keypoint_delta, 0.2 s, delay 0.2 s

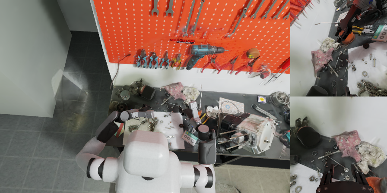R 283 1069 546, -27 43 86, 95 -2 31, 43. L 57 1053 513, 69 56 45, 10 54 -84, 23. Camera 1207, 1 86 51, 100 -1 0

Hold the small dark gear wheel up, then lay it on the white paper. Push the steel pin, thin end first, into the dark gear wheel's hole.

R504515481498510491487510494 L543510486488518478507521469
